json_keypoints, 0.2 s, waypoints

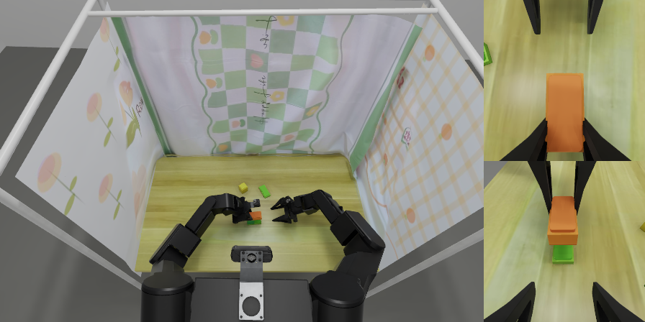R 425 -102 59, -8 86 -50, 100 10 0, 52. L 412 4 68, 7 -54 -84, -99 -10 -1, 28. Camera -99 4 1249, 56 3 -83, 2 -100 -2
{"right": {"points": [434.8, -205.0, 119.5, 388.7, -105.3, 59.0, 460.8, -98.1, 59.3]}, "left": {"points": [404.1, 69.4, 168.4, 388.2, 1.9, 67.5, 436.4, 6.9, 68.2]}}

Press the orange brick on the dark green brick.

{"right": {"points": [434.9, -204.8, 119.6, 387.9, -105.2, 59.2, 461.6, -97.7, 59.6]}, "left": {"points": [400.5, 72.9, 155.9, 388.0, 7.2, 54.4, 426.7, 11.5, 54.3]}}
